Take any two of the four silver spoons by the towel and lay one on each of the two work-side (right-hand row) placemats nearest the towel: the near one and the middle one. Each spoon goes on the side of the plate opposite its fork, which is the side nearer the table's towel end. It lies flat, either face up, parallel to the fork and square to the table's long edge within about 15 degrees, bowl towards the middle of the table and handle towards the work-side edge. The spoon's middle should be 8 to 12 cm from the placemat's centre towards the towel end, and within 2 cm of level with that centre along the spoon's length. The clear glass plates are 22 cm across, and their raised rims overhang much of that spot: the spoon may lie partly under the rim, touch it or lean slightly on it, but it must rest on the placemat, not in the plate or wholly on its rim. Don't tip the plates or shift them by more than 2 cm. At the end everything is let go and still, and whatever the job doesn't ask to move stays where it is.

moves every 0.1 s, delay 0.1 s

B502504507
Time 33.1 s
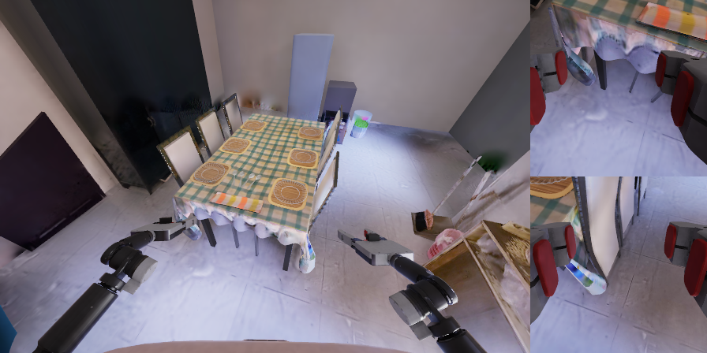C541 R604689365499565576600501501105e609629227 L397691384498568574600500502105e395627248 E500541

R501503499 L502500500 B505508511
R501503498 L502500500 B507512514
B509515517
R501502499 B510516518
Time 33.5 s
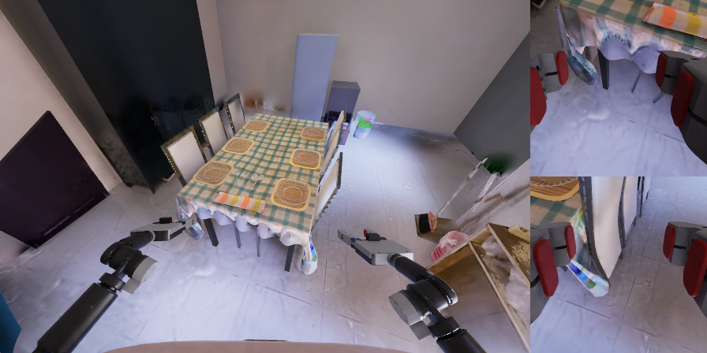C541 R604688368499565576600501500106e609628229 L397691386498568574600500502106e395626250 E500541

B510516518
B510516518
B510516518
B510516518
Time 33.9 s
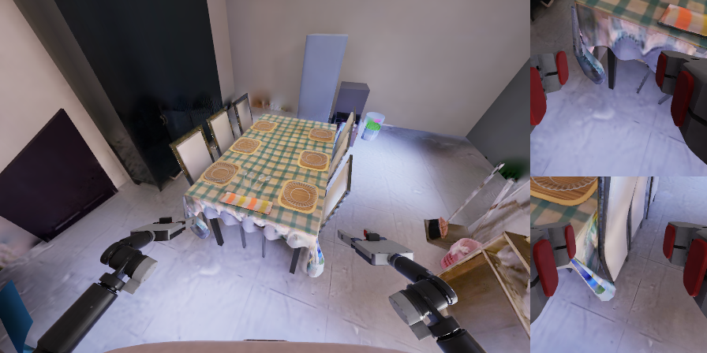C541 R602688365500565576600501499106e606628226 L396691386499568574600500501106e392626249 E500541

B510516518
B511516519
B511516519
B511515518
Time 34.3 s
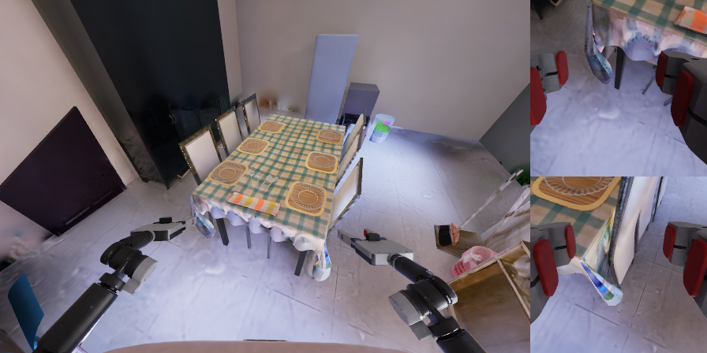C540 R603685368500565576600501500106e607625230 L396688388499568574600500501106e393623252 E500541

B510515518
B510515518
B510516518
B510516518
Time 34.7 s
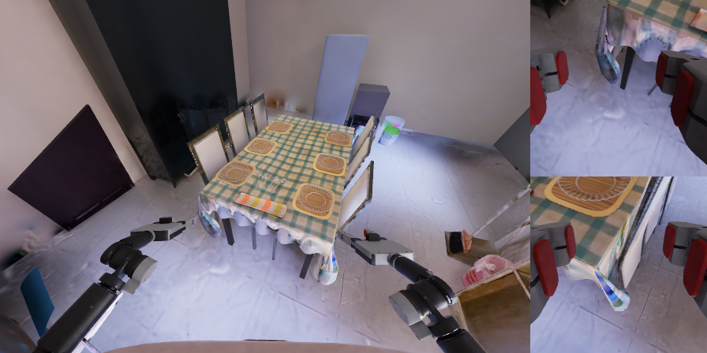C541 R598692364499565576600501501106e605631226 L392694381498568574600500503106e390629245 E500541

B510516519
B510516519
B510516519
B510515518
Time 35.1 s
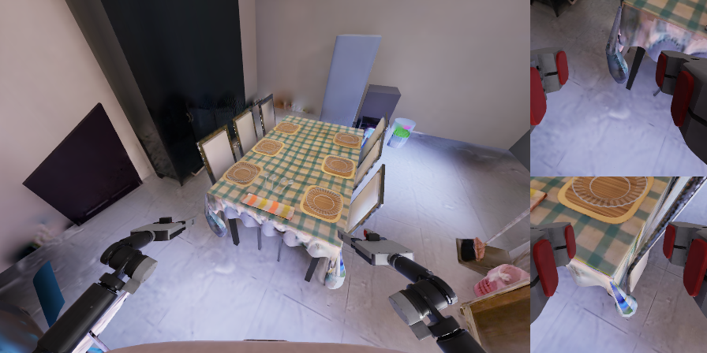C541 R601687368499565576600501501106e606627229 L394689386498568574600500502106e392625250 E500541

B510515518
B510515518
B511516518
B511516518
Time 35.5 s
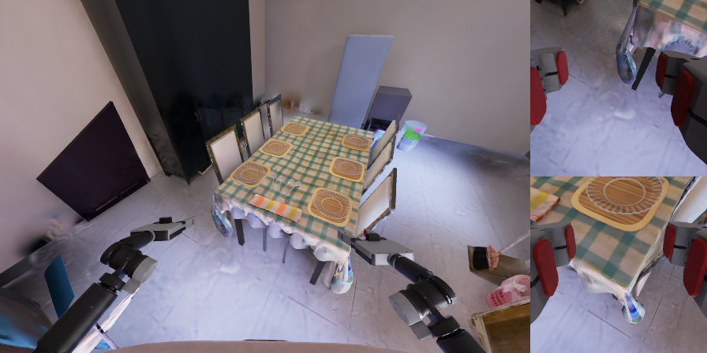C541 R600685369499565576600501500106e605625231 L394688388498568574600500502106e391623252 E500541

B511516518
B510516518
B512510518
B515504517
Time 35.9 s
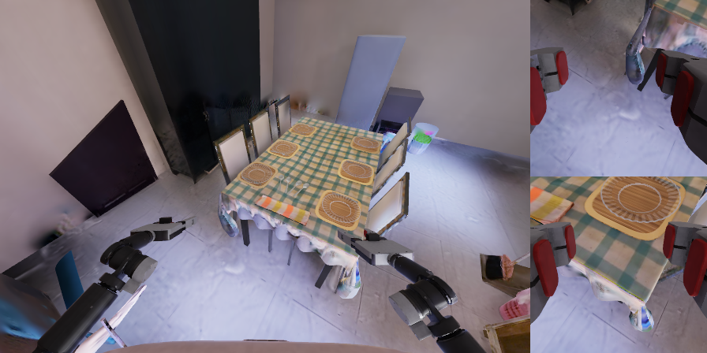C541 R602686366499565576600501501106e608626228 L395688384498568574600500502106e394624248 E500541

B517498516
B518494515
B518493515
B518493515
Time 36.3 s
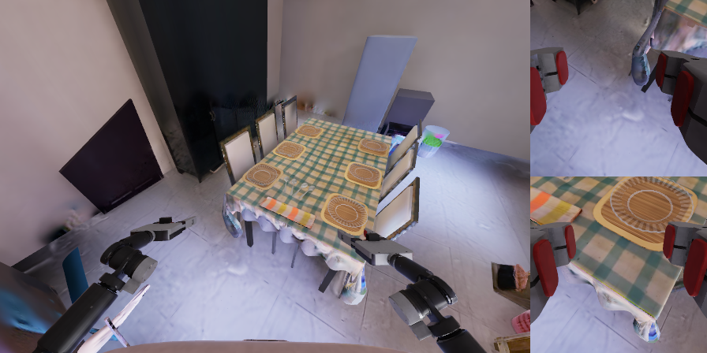C541 R603688365499565576600501501106e609628226 L396691382498568574600500503106e395626245 E500541

B518493515
B518493515
B518493515
B518493515
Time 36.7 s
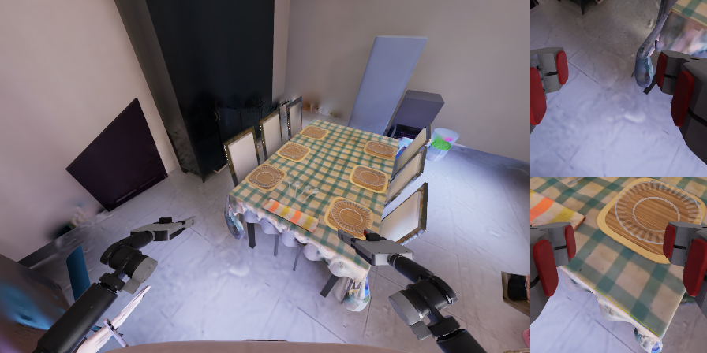C541 R601684372499565576600501500106e606624233 L395687390498568574600500502106e392622254 E500541

B518493515
B518493515
B518493515
B518493515
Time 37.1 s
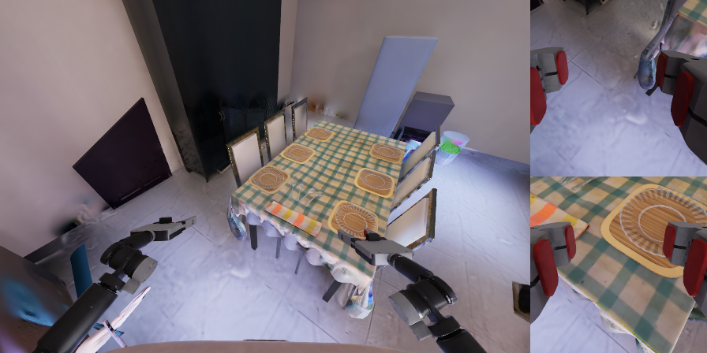C541 R604687367499565576600501501106e610627229 L397690384498568574600500503106e396625248 E500541

B518493514
B518493515
B518493515
B518493515
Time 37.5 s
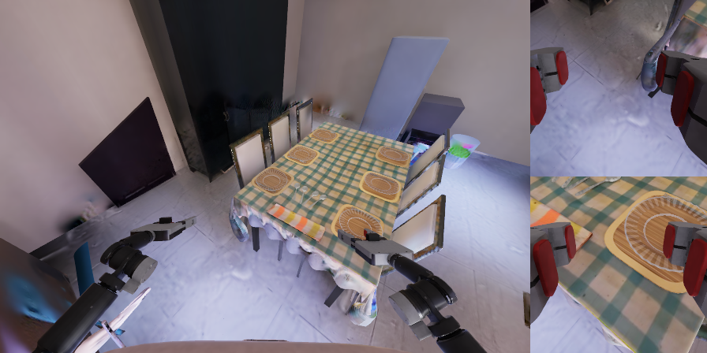C541 R605685367499565576600501501106e610624229 L398687385498568574600500502106e396622249 E500541

B518493515
B517492515
B517492515
B517492515
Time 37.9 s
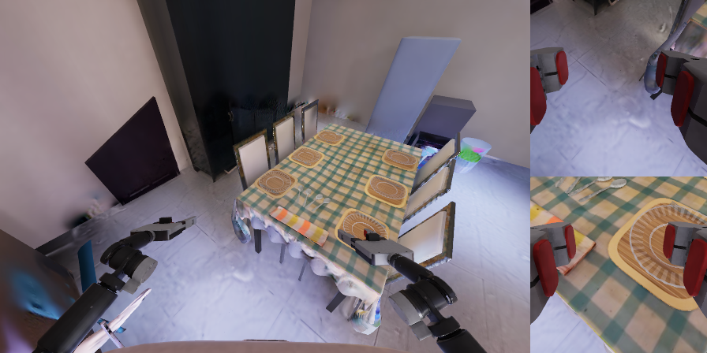C541 R601687368500565576600501500106e605626229 L394689387499568574600500501106e391625251 E500541

B518493515
B518493515
B518493515
B518493515
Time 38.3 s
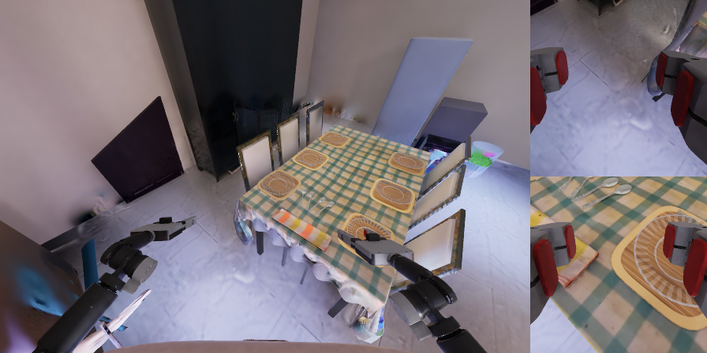C541 R603688366499565576600501501106e609628227 L397691384498568574600500502106e395626247 E500541

B518493514
B518494514
B518494515
B518494515
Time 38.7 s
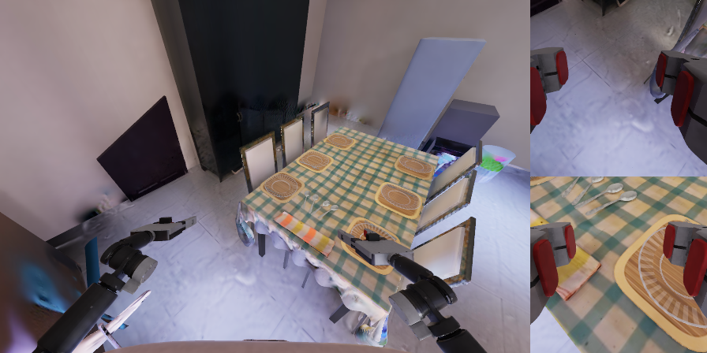C540 R605684369499565576600501500106e610624230 L398687387498568574600500502106e396622251 E500541

B518494515
B518494515
B518494515
B518494515
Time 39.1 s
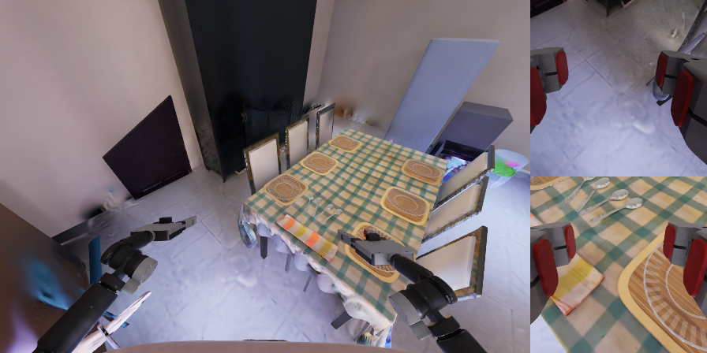C541 R605686364499565576600501501106e610626225 L398688382498568574600500502106e396624246 E500541

B518494515
B518494515
B518494515
B518494515
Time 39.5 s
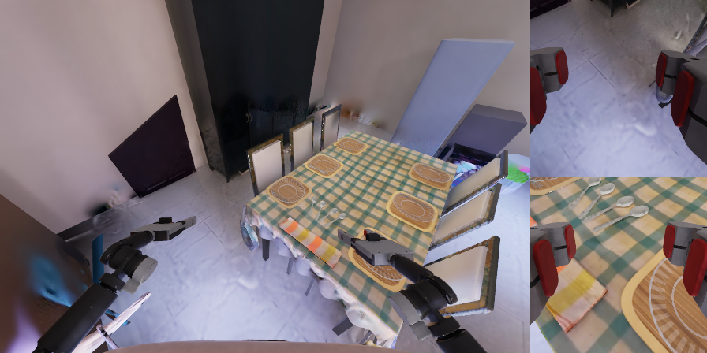C541 R608686367499565576600501501106e613626228 L401688384498568574600500502106e399624248 E500541

B518493515
B519493515
B519493515
B519494514
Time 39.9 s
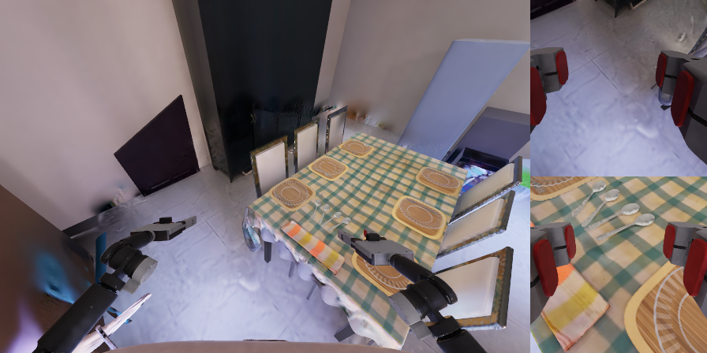C540 R602685369500565576600501500106e606625231 L396688389499568574600500501106e392623253 E500541

B518494514
B518494515
B518494515
B518494515
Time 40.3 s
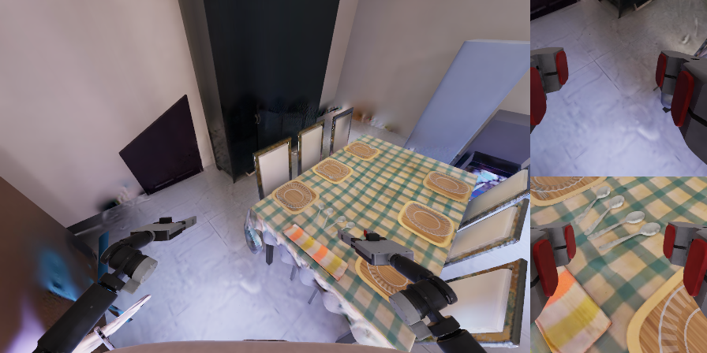C541 R602686366500565576600501500106e606626227 L395688386499568574600500501106e392624250 E500541

B518494515
B518494515
B518494515
B518494515
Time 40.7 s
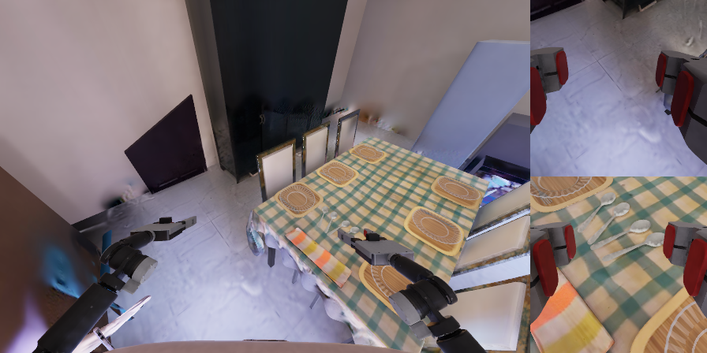C541 R602686366500565576600501500106e607626228 L396689386499568574600500502106e393624249 E500541

B519493515
B519493515
B519493515
B518494515
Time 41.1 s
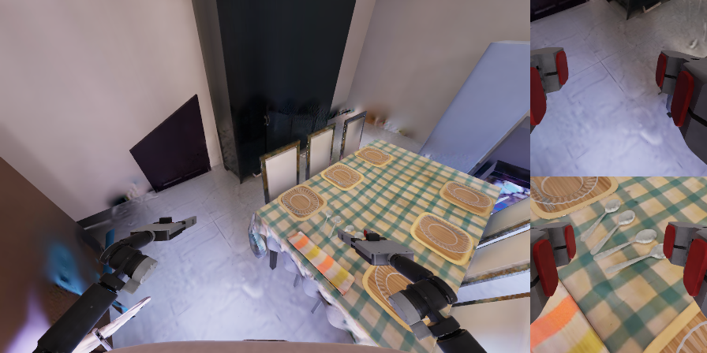C541 R598686366500565576600501500106e602626227 L391688385499568574600500502106e388624249 E500541

B518494515
B518494515
B518494515
B518493515
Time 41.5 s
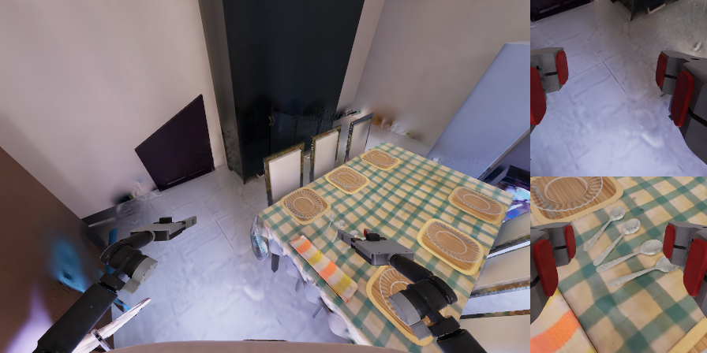C541 R601689372499565576600501501106e606629234 L395691390498568574600500502106e393627254 E500541

B518493515
B518493515
B518494515
B519494515
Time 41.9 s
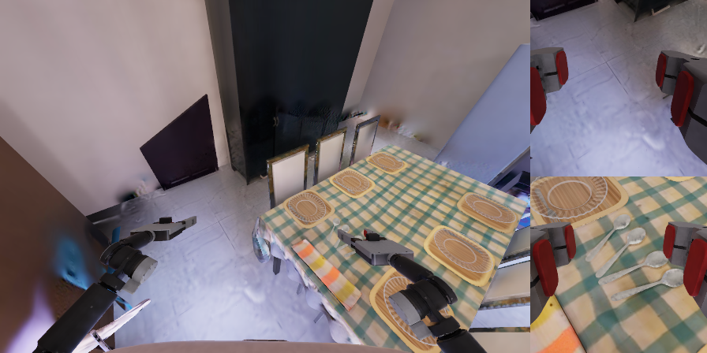C541 R602689366499565576600501501106e608629228 L395691383498568574600500503106e394627247 E500541

B519494514
B519494514
B518493514
B518493515
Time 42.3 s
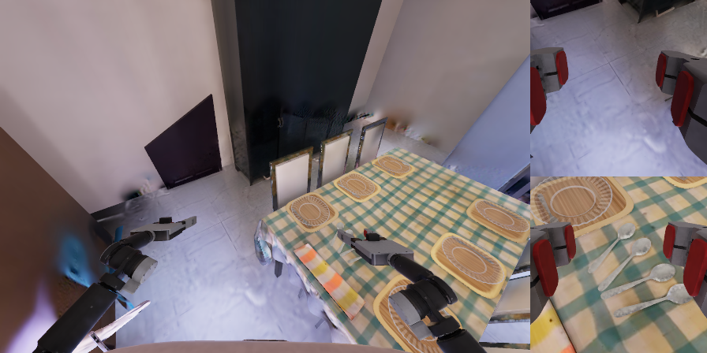C541 R602685367500565576600501500106e606625228 L396687387499568574600500501106e393623251 E500541

B518493515
B518494515
B518494515
B518494515
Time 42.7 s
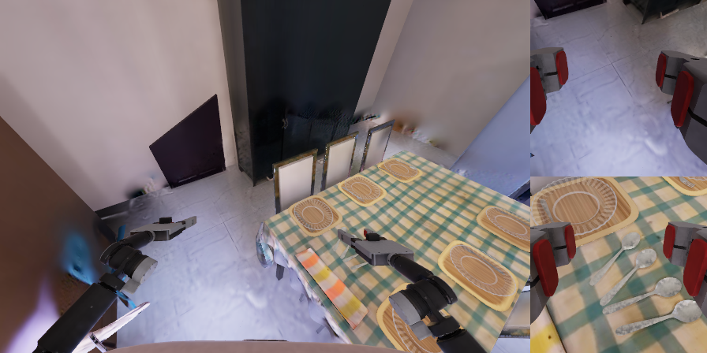C540 R602687370499565576600501501106e608627231 L396689387498568574600500503106e394625251 E500541

B518494515
B518493515
B518493515
B518493515
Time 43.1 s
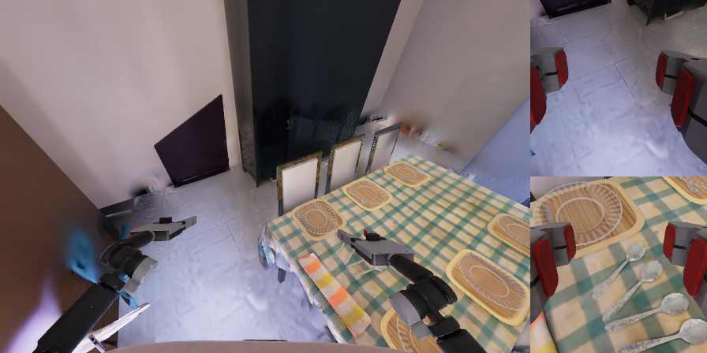C541 R604689366499565576600501501106e609629227 L397692384498568574600500502106e395627247 E500541

B518494515
B519494515
B519494515
B514495511
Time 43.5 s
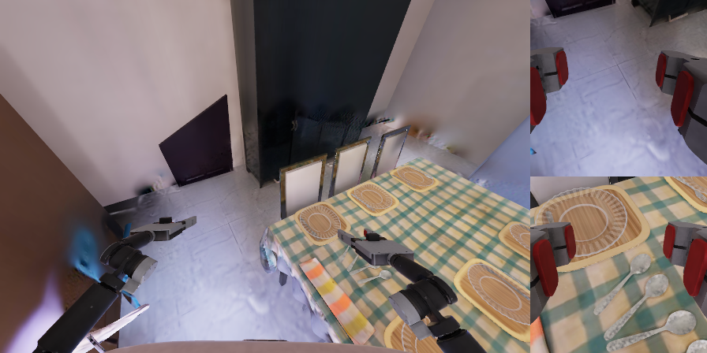C541 R597687367499565576600501500106e602627228 L391690386498568574600500502106e388625249 E500541

B509497507
hold
hold
hold
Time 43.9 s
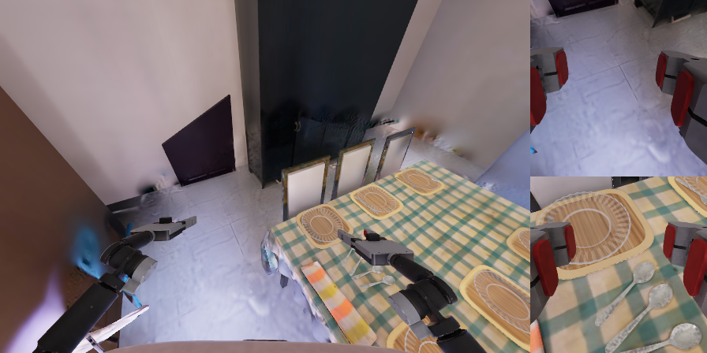C541 R599691366500565576600501500106e602631227 L392694386499568574600500501106e389629250 E500541

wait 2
R501500499499502503460
R501501498498505506460
R503502496497511511460
R504504493496516517465e500500503
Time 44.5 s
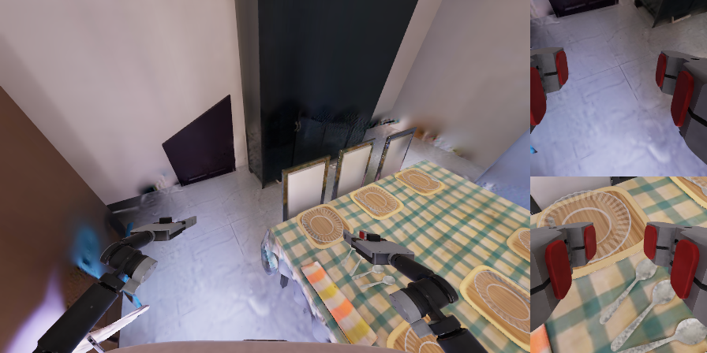C541 R599692365500567574600507493040e601631228 L392694386499568574600500501106e389629250 E500541

R505506490494523523505e493500505
R506507487492527527500
R505506487492530529500
R506507487492532528500
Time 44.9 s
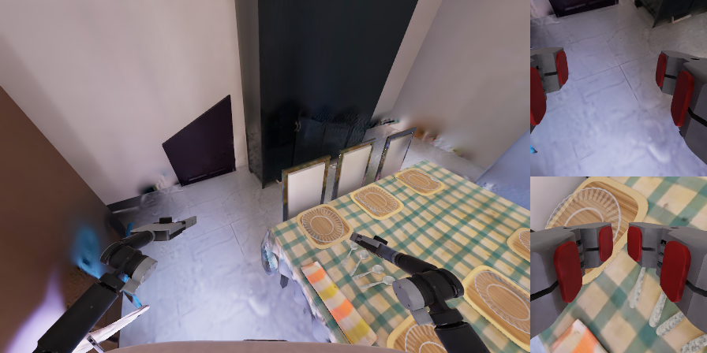C541 R602695359500574567581539457023e595631231 L392694386499568574600500501106e389629250 E500541

R506507487492534528500
R505507487492535527500
R505507487492535525500
R505508486492535524500
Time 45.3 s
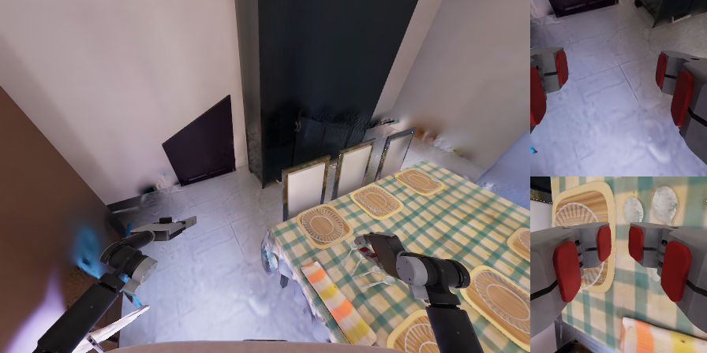C541 R605699353500582558526556421025e583629239 L392694386499568574600500501106e389629250 E500541

R504508486492537523500
R504508486492538522500e492493518
R505507486492538520500e498495515
R507508485491538519500
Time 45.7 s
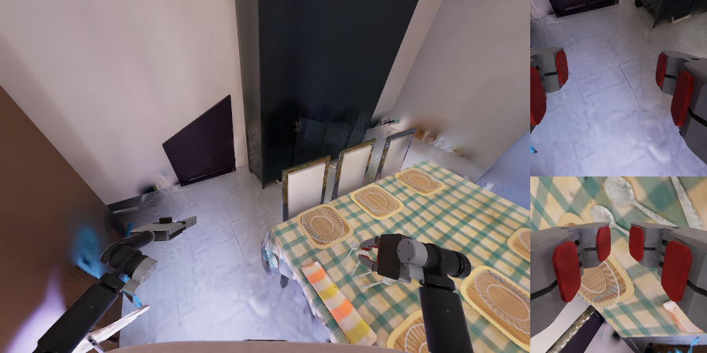C541 R607703346500588547460544420027e575625248 L392694386499568574600500501106e389629250 E500541

R505507486492539518500
R505506487492539516500
R503507486492540516500e500493515
R503507487492540514500e504495513
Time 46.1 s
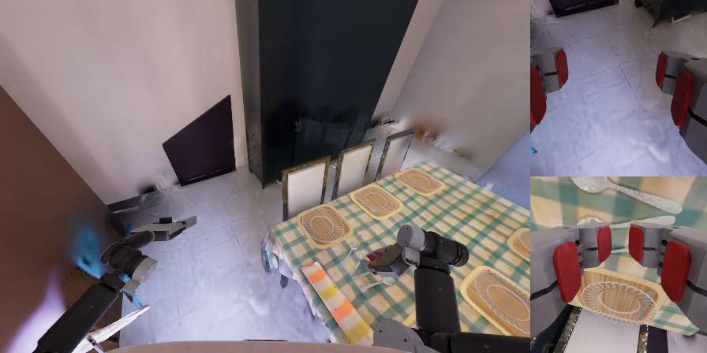C541 R610706339500593536411517457026e572620256 L392694386499568574600500501106e389629250 E500541

R505508486492540512500
R504508486492541511500
R504507487492542510500
R505506488492542509500e506493515
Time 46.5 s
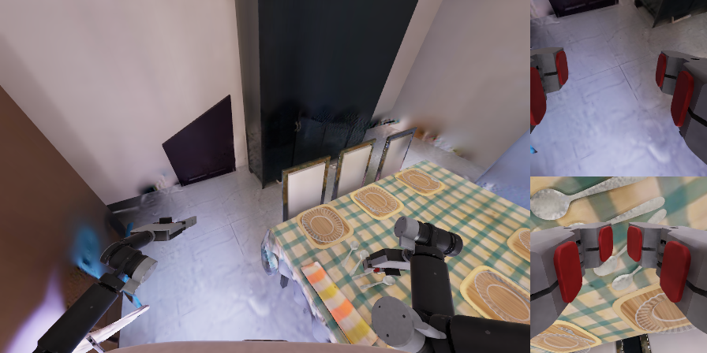C541 R612710333501597524402496519023e572616263 L392694386499568574600500501106e389629250 E500541

R504506488492542508500e509494513
R506507488492542506500
R505507488492541504500
R505507488493540503500
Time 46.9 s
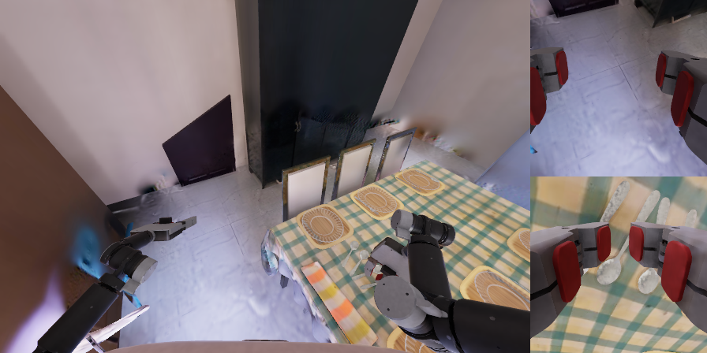C541 R613714326500599510436492576026e574613270 L392694386499568574600500501106e389629250 E500541

R504505491494533502500
R503504493495526501500
R503503496497517500500
R502502497498509500500e507502501
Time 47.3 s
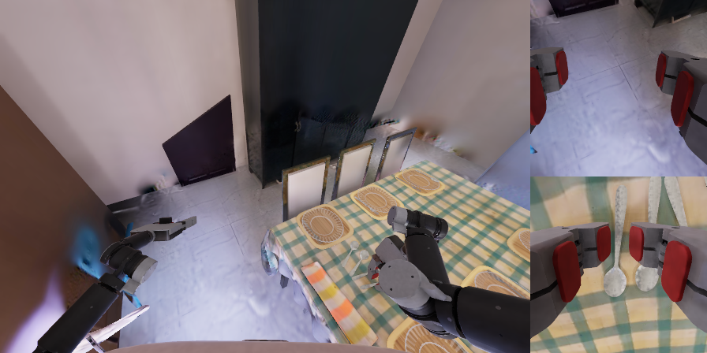C541 R615716322500600502477498597027e577609274 L392694386499568574600500501106e389629250 E500541

R501501499499504500500e505503499
hold
hold
hold
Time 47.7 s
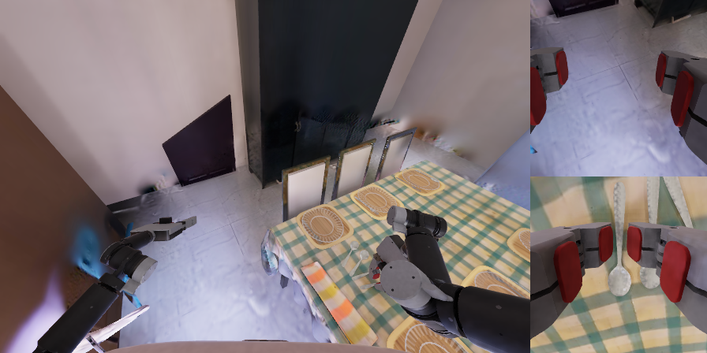C541 R615716323500600501483499599024e578610274 L392694386499568574600500501106e389629250 E500541

hold
hold
hold
hold
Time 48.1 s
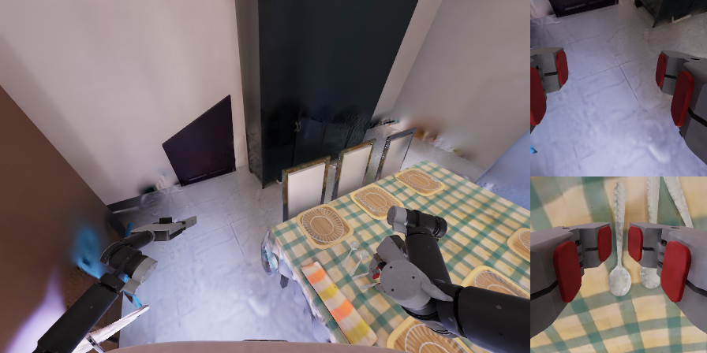C541 R615716323500600501483499599024e578610274 L392694386499568574600500501106e389629250 E500541

hold
hold
R502502500500500498500
R505504501499500497500
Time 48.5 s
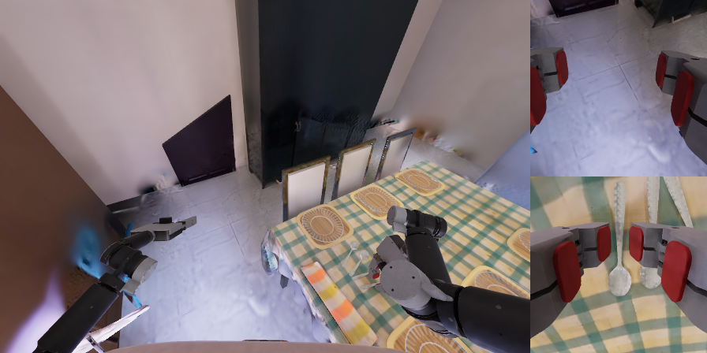C541 R616716322501600501483499599026e578610274 L392694386499568574600500501106e389629250 E500541

R510508502498500494500
R516511503498500490500
R512512502498500492500
R507511501498500495500
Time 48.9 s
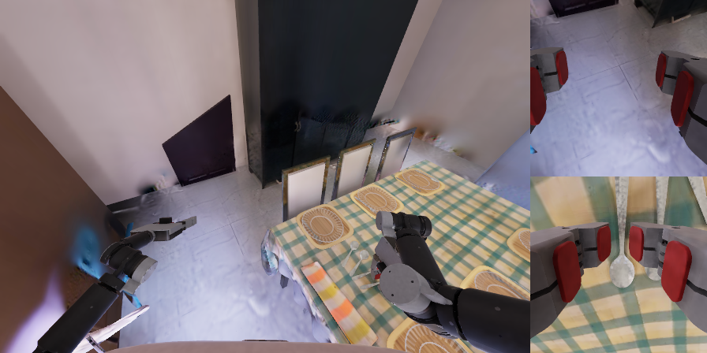C541 R620720323511599498484504599027e579610274 L392694386499568574600500501106e389629250 E500541

R504510501499500497500
R501509500
R500505500
R500503500
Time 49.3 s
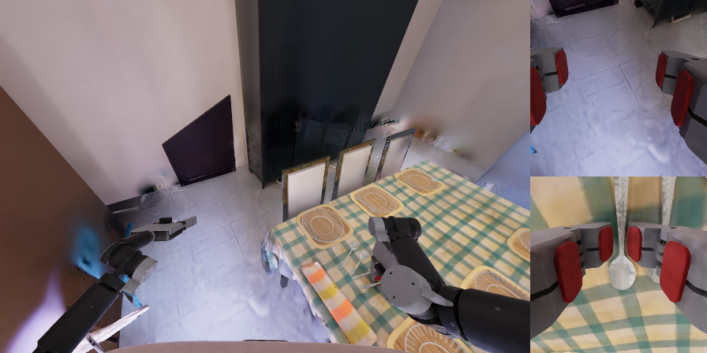C541 R622724323515599497485506599024e580611274 L392694386499568574600500501106e389629250 E500541

R500502500e505504497
R500502500e505505497
R501503499500500500489
R500502499500500500490
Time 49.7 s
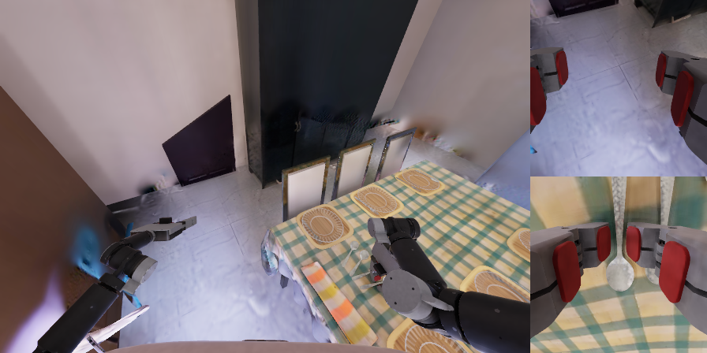C541 R622725324515599497484505599020e582612274 L392694386499568574600500501106e389629250 E500541

R500502499
R500502500
R499502500500500500496
R500502500500500500494
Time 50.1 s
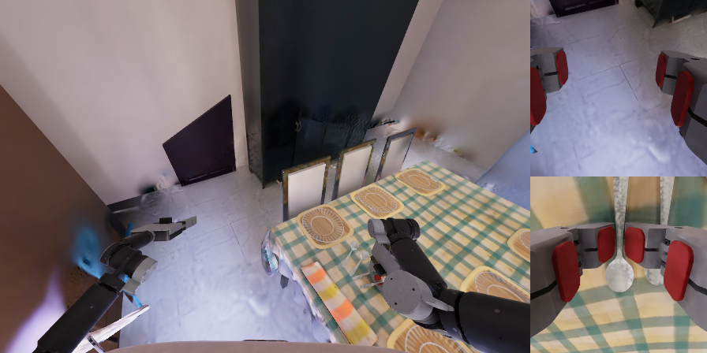C541 R622726324515599497484505599013e582612273 L392694386499568574600500501106e389629250 E500541

R500502499
hold
hold
hold
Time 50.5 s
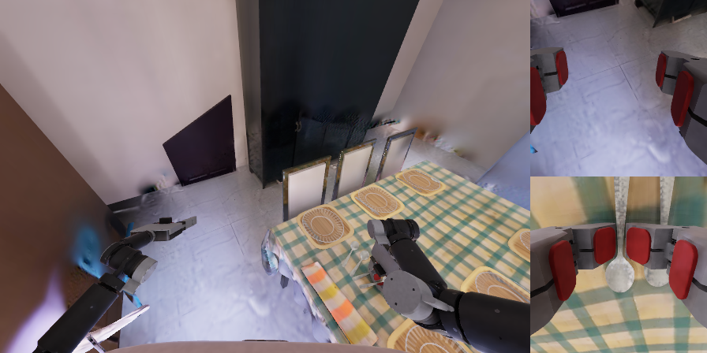C541 R622726324515599497484505599008e582612273 L392694386499568574600500501106e389629250 E500541

R500495499
R500490500
R499482501
R499474501
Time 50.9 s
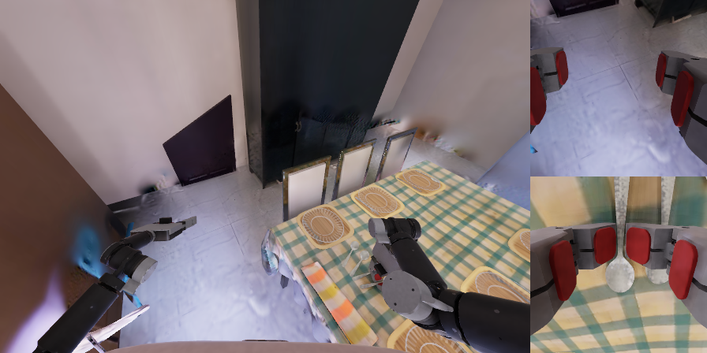C541 R622723323515599497484506599008e581612273 L392694386499568574600500501106e389629250 E500541

R499479502e498501499
R500486501e502503498
R500494500
hold
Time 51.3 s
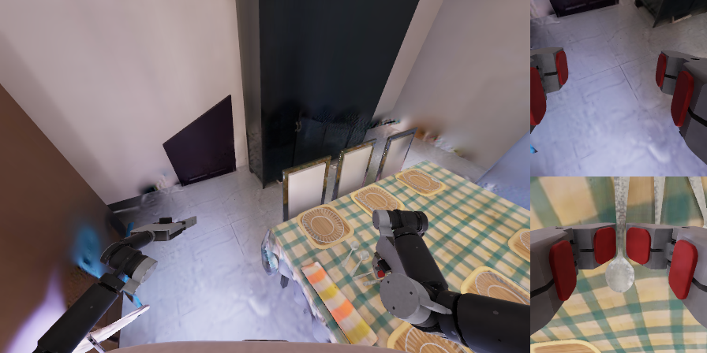C541 R622716323515599497485505599008e580612273 L392694386499568574600500501106e389629250 E500541

hold
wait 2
R499500496500497500500
R498500493500494500500
R495500484500487499500
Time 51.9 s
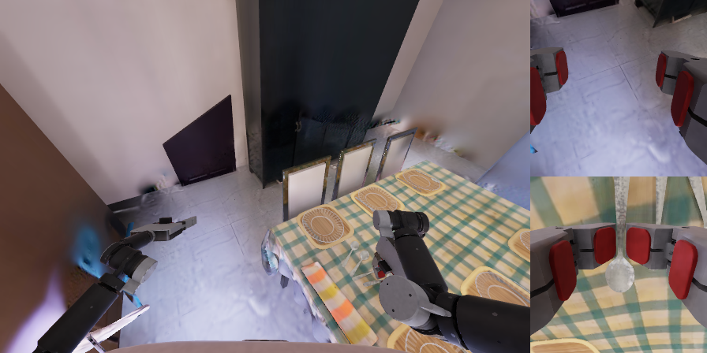C541 R622715323515599498481505598008e578613271 L392694386499568574600500501106e389629250 E500541

R493500476500481498500
R489501465500474497500
R487501457500468496500e478523436
R490503472499482498500e498518458 Le500500500
